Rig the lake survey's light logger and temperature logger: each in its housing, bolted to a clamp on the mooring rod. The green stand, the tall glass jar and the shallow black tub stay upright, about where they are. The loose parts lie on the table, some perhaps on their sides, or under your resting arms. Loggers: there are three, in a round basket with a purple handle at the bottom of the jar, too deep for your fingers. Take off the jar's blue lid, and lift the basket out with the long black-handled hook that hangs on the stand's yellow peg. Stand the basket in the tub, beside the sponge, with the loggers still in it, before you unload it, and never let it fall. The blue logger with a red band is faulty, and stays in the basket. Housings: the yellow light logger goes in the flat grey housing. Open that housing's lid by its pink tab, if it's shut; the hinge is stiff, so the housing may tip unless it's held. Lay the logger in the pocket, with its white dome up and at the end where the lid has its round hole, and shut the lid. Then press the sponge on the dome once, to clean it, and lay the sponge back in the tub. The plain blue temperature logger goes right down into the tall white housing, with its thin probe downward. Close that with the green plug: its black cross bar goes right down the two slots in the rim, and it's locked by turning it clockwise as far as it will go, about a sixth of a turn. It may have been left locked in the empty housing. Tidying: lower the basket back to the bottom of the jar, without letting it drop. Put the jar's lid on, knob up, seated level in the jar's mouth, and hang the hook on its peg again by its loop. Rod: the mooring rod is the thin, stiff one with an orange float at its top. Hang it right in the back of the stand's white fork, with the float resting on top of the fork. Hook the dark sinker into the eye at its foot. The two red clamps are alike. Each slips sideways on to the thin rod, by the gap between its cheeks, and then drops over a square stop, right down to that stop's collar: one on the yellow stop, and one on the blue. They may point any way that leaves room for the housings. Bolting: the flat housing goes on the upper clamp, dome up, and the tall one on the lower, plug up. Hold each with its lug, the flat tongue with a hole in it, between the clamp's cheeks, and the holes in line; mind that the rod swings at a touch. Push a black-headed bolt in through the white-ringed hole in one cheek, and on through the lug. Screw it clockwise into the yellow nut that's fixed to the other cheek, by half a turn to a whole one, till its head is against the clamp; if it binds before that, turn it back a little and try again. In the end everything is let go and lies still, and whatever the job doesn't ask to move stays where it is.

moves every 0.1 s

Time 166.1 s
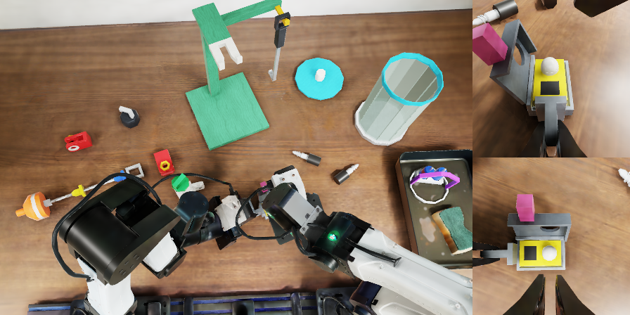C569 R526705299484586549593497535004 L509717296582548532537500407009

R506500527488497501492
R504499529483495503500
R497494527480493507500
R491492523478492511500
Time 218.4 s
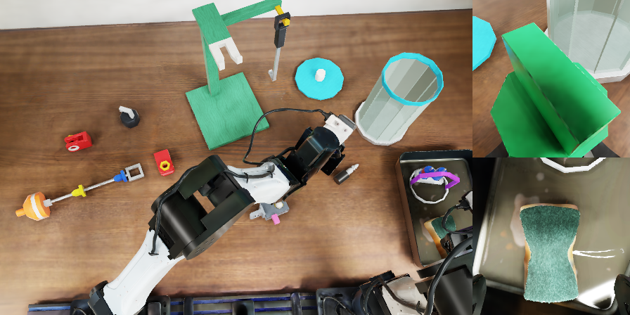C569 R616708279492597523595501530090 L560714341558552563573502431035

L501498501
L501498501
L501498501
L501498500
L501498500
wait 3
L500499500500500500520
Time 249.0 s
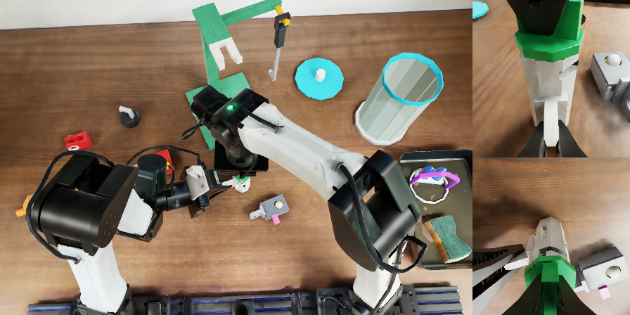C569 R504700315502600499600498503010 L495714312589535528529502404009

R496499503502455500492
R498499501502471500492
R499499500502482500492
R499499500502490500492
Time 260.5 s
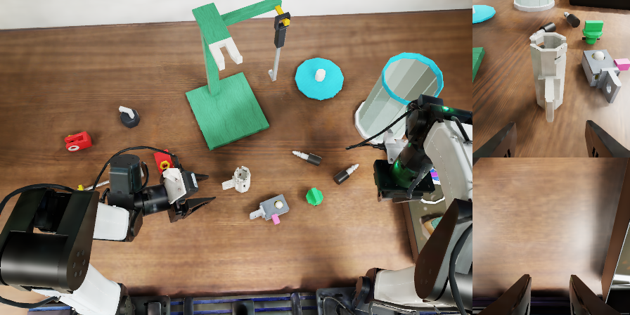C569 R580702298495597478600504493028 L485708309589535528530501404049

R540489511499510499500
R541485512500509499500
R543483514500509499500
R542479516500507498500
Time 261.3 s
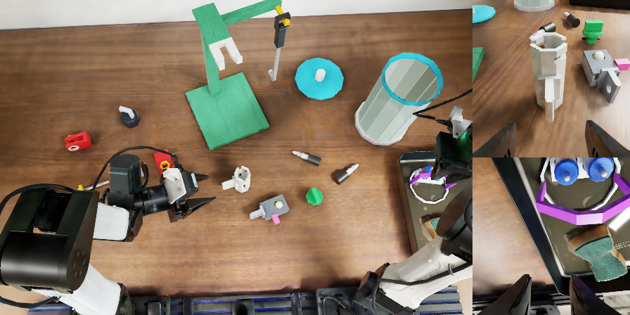C569 R604692306488596477596506474028 L485708309589535528530501404049

R534479529500495497500
R529486530499493496500
R524494530499493495500
R518498526499492495500
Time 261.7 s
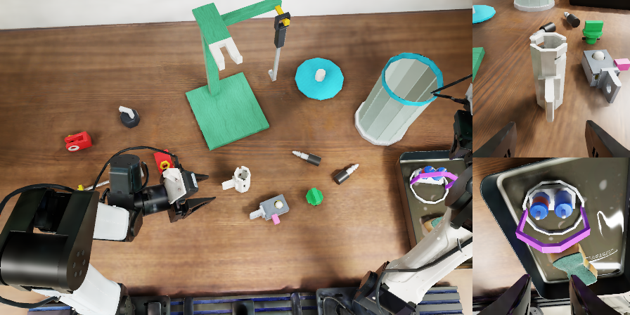C569 R613690316491597476598504478028 L485708309589535528530501404049

R514498522498493495500
R508496516499494496500
R504501509500496497500
R502504503500497497500
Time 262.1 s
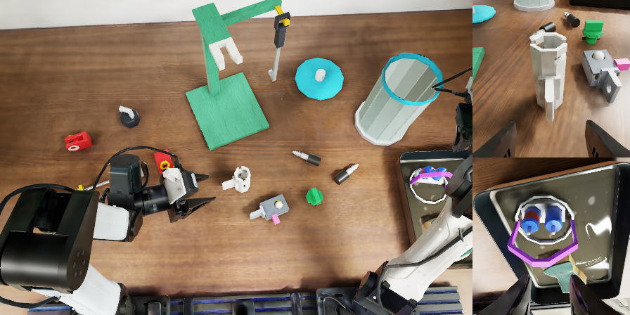C569 R616690319493596475598502482028 L485708309589535528530501404049

R502506501499498498500
R500507498498498499500
R500507498
R500509497
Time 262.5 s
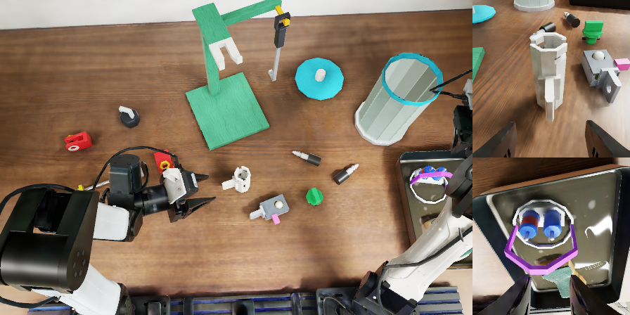C569 R616693319494596474598502482028 L485708309589535528530501404049

R500508497
R500504497
hold
R501498499
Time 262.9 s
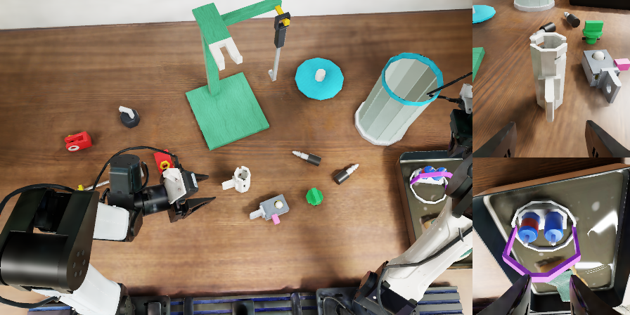C569 R616695319493596473598502483028 L485708309589535528530501404049

R501497500
R501497500
R501497500
R501497500
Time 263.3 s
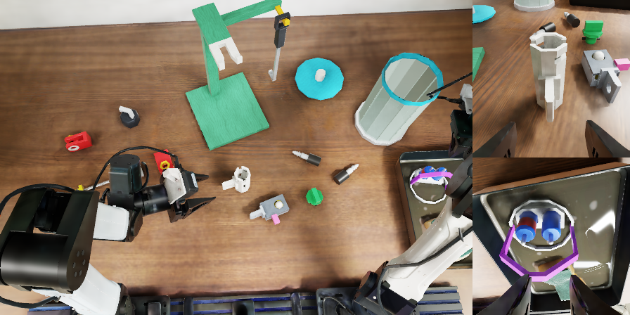C569 R616695318494596473599501483028 L485708309589535528530501404049

R500498500
R500498501
R499498501
R499498501
R499498501
R499498501
R499498501
R499502500
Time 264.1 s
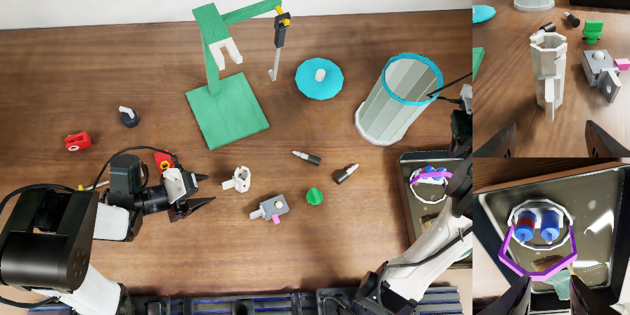C569 R616695318495596473599501484028 L485708309589535528530501404049

R499507500499500501500
R498510497497501501500
R498513497496502502500
R498517497496503502500
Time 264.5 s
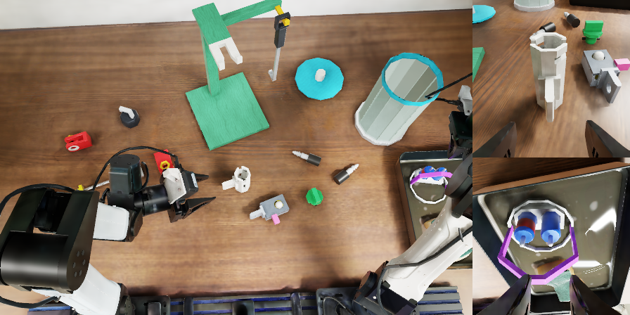C569 R616697318495596472599501484028 L485708309589535528530501404049

R499520498496504501500
R498523496496504501500
R498523494496504502500
R497523493496503502500
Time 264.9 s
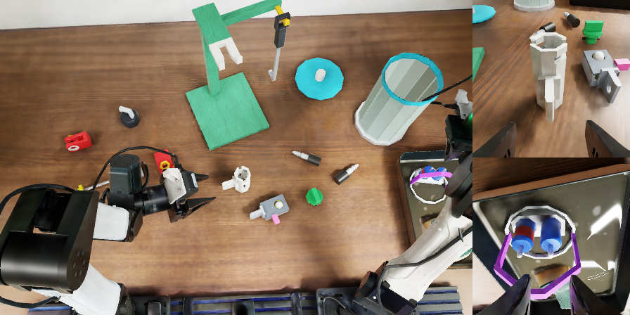C569 R616701318495596472598500483028 L485708309589535528530501404049

R498521494497503501500
R499517494497503501500
R499515495498503501500
R501514497498503501500
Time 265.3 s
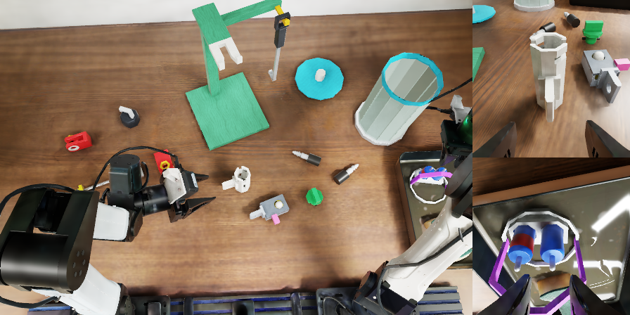C569 R615704317494596472598501483028 L485708309589535528530501404049

R500513496498503501500
R501513497498503500500
R501515497498503500500
R502513497499503500500
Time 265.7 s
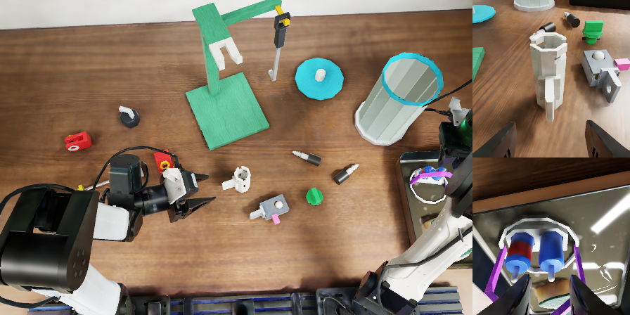C569 R616707317495596473598500483028 L485708309589535528530501404049

R501511496498503501500
R500508496498503501500
R501507496498503501500
R501507496498503501500
R501507496498503501500
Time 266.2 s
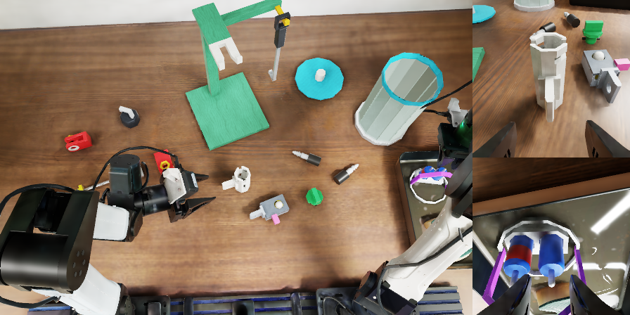C569 R616708317495596473598500482028 L485708309589535528530501404049

R500506497498503501500
R500506498
R500506498
R500505498
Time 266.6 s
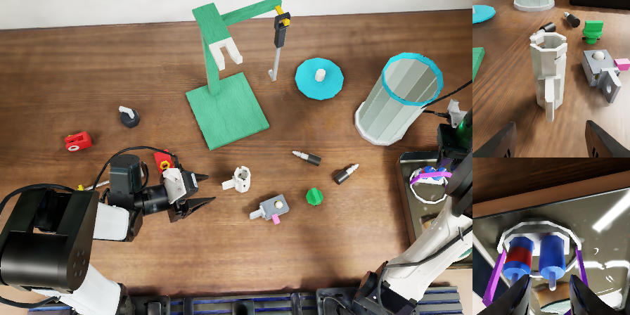C569 R615709317495596472598500481028 L485708309589535528530501404049

R500503499
hold
hold
R500500500500500500472
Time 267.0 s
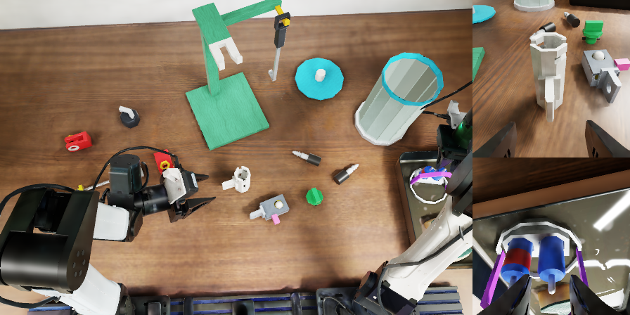C569 R616709317494596471598500480019 L485708309589535528530501404049

R500500500500500500472
R500500500500499500492
hold
hold
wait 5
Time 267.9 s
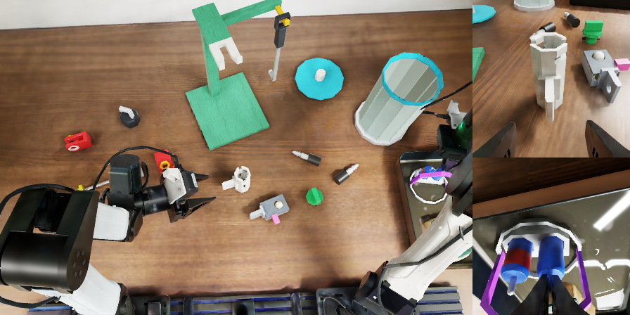C569 R616709317494596471598500480004 L485708309589535528530501404049

R502497503501500500497 L499497500496499498515
R503494505502500499497 L498493499492497495515
R504493506503500499497 L496488498486495491508
R504491507503500498497 L494485497482494488500
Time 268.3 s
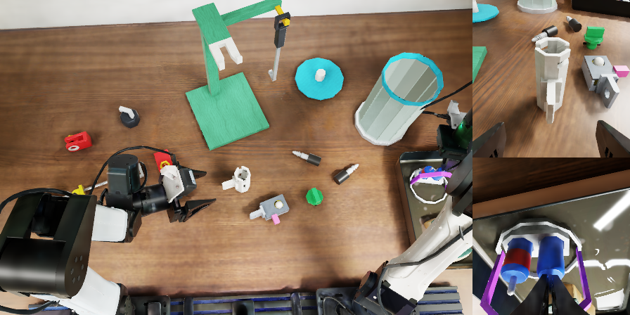C569 R616709317494596471598500480004 L485706309590534529533494406064

R504490507503500498497 L493482496479494486500
R504488507503500498497 L493481495477494485500
R504487507503500498497 L493481494476495484500
R504485508503500498497 L492482493475495484500
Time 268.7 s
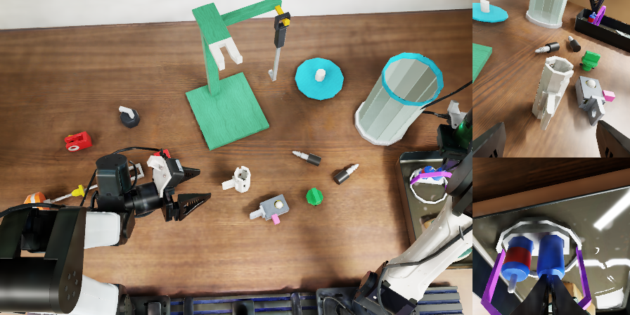C569 R616709316494595471598500480004 L482700309591528531538472412064

R505483508504500498497 L492482492475496484500
R505482508504500498497 L492481492475496484500
R504481508504500498497 L493480493475497483500
R504480508504500498497 L493480493475497483500
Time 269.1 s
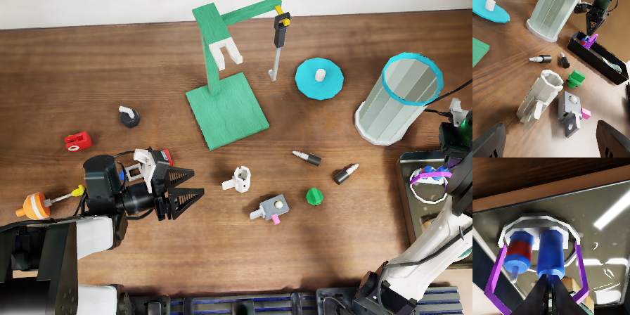C569 R616707317494595471598500480004 L479694309593521531538448423064

R504477516505499497497 L494480493474498483500
R504474525505498497497 L494480493474499484500
R504465527506498497497 L496480494474501484500
R502461525505498498497 L497480495475503484500
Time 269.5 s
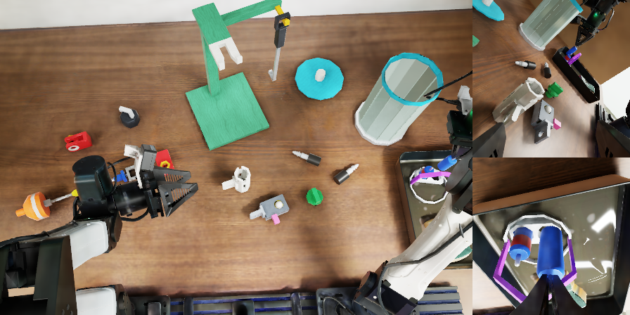C569 R617699321495596472598499481004 L477688308594515530531427439064

R496461509508499503497 L501480496475505485500
R493463497512500508497 L503478496475507486500
R486466495517498511497 L505477499477508488500
R483462498524496511497 L507477501479510489500
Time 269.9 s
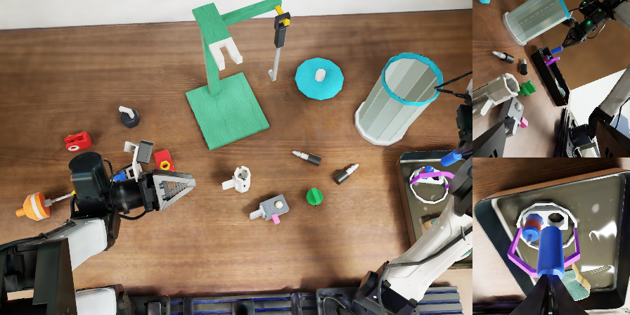C569 R616692319488597479598508481004 L478683307597509523518411457064

R476464503528493510497 L512484502486508492500
R470468506529491510497 L518491502491506495500
R463473504528490510497 L515500500488504496500
R459476503528489510497 L508507500486501498500
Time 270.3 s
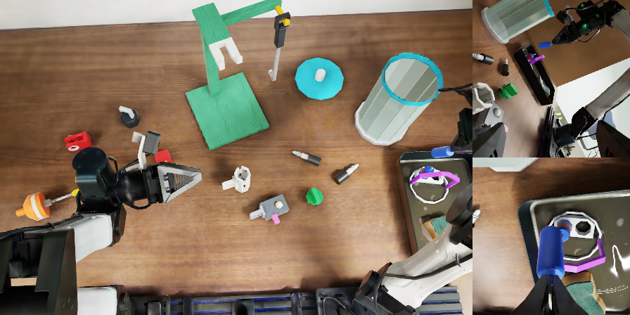C569 R608687319480598502597520491004 L482678308598504517511410458064

R453477501527488509497 L503508501488499499500
R450478500527488509497 L502507501492499500500
R463480502521491506497 L502506501495500500500
R461481501521490506497 L502505500496500500500
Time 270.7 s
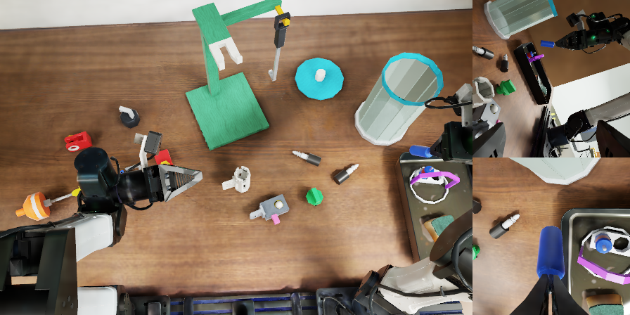C569 R597685318473594521596527503004 L482679308598505517511407464064

R457484501522489506497 L501504501
R461485500518490505497 L500503501
R459483500520489505497 L500502501
R456485500522489505497
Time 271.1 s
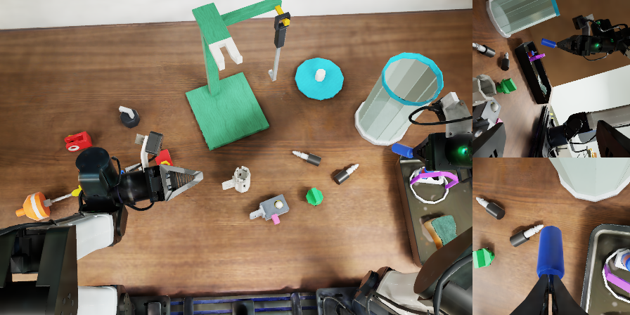C569 R587685317468588533594529515004 L482680308598505517511407466064

R461486498518490505497
R458484498519489506497
R456486498521488506497
R461487497517489505497
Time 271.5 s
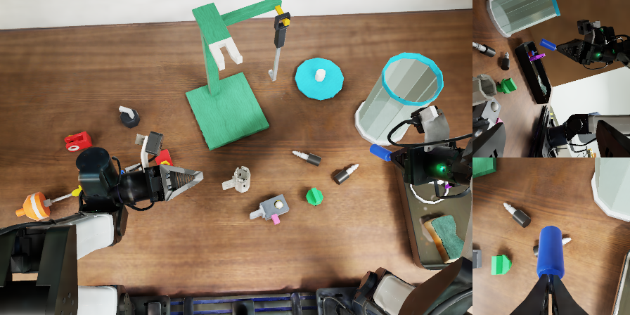C569 R576685315461581544592529528004 L482680308598505517511406467064

R459485496519488506497
R456487496521486506497
R462488495516488506497
R461486494517487507497
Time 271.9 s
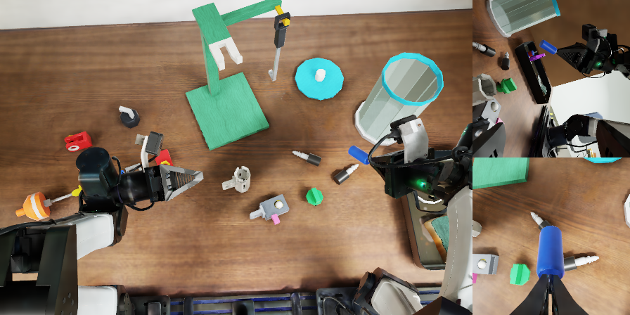C569 R566684314454572551587526541004 L482680308598505517511406467064

R459487495520486507497
R451487491521483508497
R449486489521481509497
R450487489519481511497
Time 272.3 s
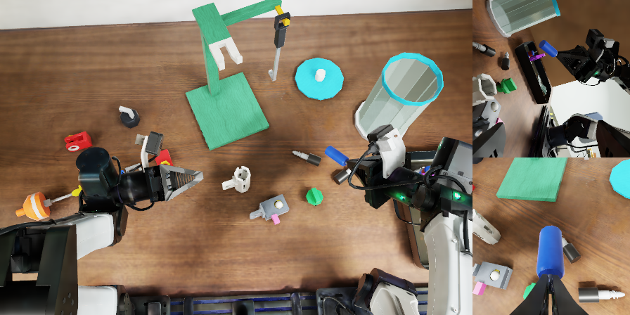C569 R554684313443559557578518560004 L482680308598505517511406467064

R451488488517480512497
R452489488515480513497
R453489488513479513497
R454490487511478514497
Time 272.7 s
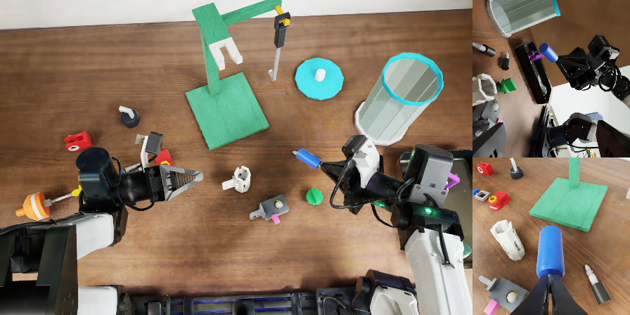C569 R541684312428544554563510577004 L482680308598505517511406467064

R455491487510478514497
R455494486507477514497
R455496486503476514497
R455498487501475513497
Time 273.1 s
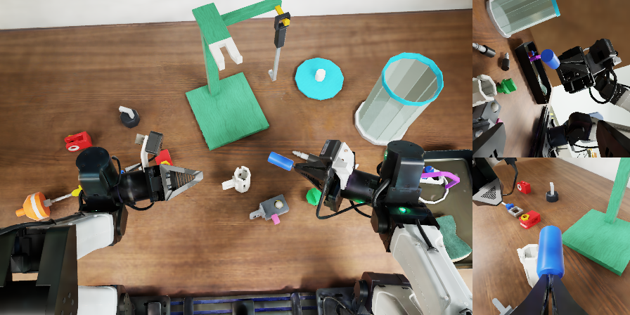C569 R527683312413529540543503590004 L482680308598505517511407466064

R456499487500476512497
R469498487498482509497
R474498488496484508497
R475496491498485507497
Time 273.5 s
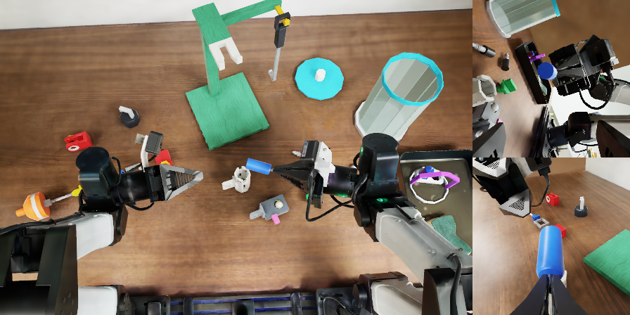C569 R517685310406522525526504596004 L482680308598505517511407466064

R474497493498485507497
R478494495498487506497
R481492497498489505497
R483488499500490505497
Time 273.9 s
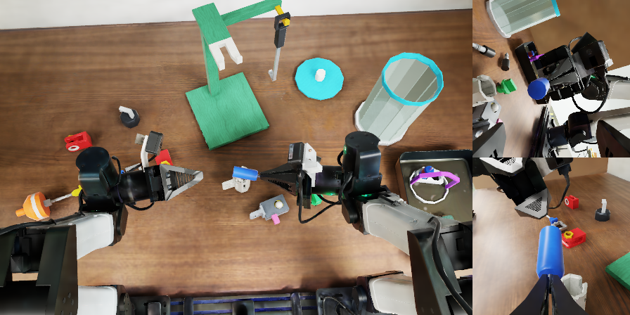C569 R511688309403519514516507598004 L482680308598505517511407466064

R485487500501491505497
R486488500501492504497
R486488500501492504497
R486488501502492504497
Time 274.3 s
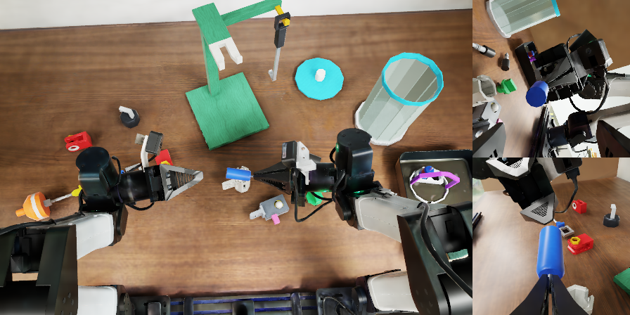C569 R508688309402516509511508599004 L482680308598505517511407466064

R488488501501493504497
R491488500501494503497
R494488500501495502497
R495487501502496502497
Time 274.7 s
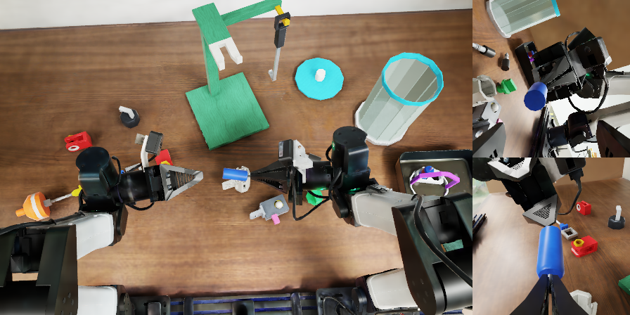C569 R507688309401516507508509599004 L482680308598505517511407466064

R495487501503496502497
R495487501503496502497
R496489500503497502497
R497493499
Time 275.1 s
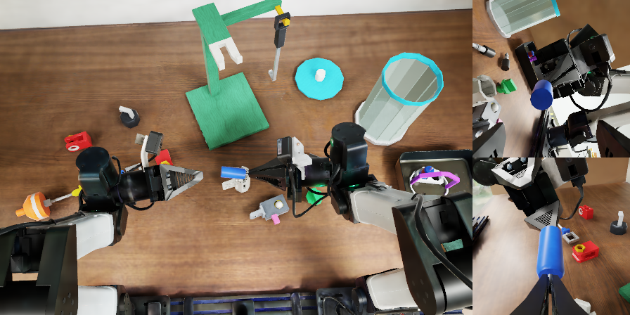C569 R506686309401514504505508600004 L482680308598505517511407466064

R499495499
R499496500
R500497501
R500497501
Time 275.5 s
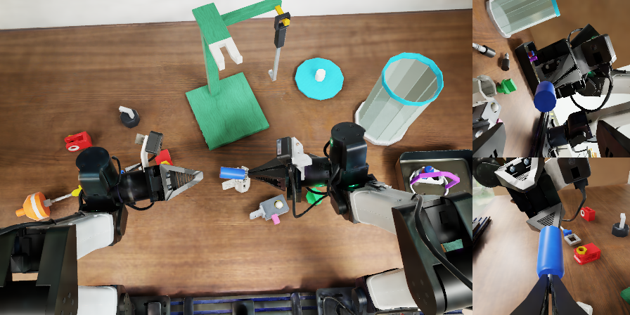C569 R505685309401514504505508600004 L482680308598505517511407466064

R500498501
hold
hold
hold
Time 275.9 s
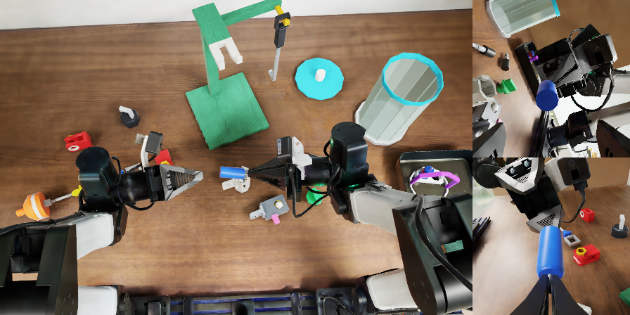C569 R505685309401514504505507600004 L482680308598505517511407466064

hold
L504505498496499499500
L508510497491498499500
L512511498489498499500
L513509500490497500500
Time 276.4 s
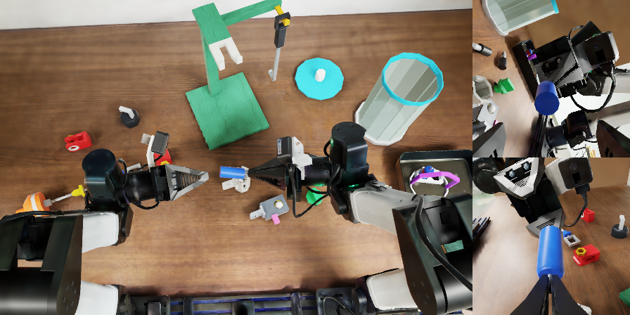C569 R505685309401514504505507600004 L486681308599505515510406467064

L513506503494496500500
L512504505496496500500
L509505505496496500500
L507503505496496500500
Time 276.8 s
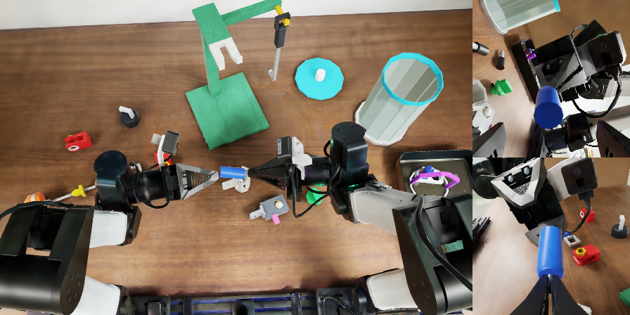C569 R505685309401514504505507600004 L490682308599505515510406468064

L506501506498496500500
L505500506499496500500
L505500506499496500500
L506499507500497500500
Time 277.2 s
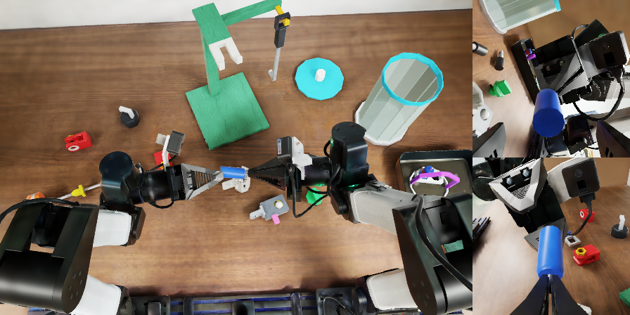C569 R505685309401514504505507600004 L492682308599505515510406468064

L505499507500497500500
L502499506500497500500
L500499505499497500500
L500499504499497500500
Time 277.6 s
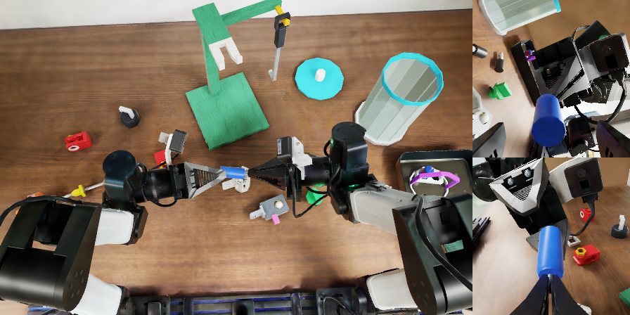C569 R505685309401514504505507600004 L493682309599505515510406467064

L500499504499497500500
L499499504
L499499503
L499499502
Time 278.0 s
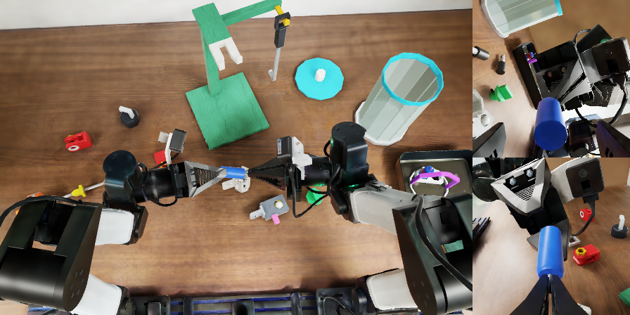C569 R505685309401514504505507600004 L493682310598505517511406468064

hold
hold
L500499500501500500460
L500499499501500500460
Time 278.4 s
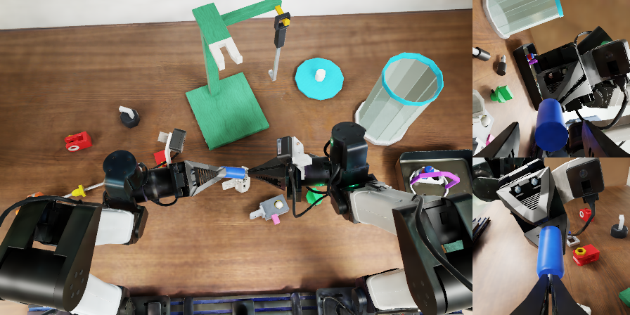C569 R505685309401514504505507600004 L493682310598506518511406469036

L500499499501500500460
L500499499501500500474
L500499499501500500480
L500499499501500500480
L500499499501500500480
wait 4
R500500499499500500520
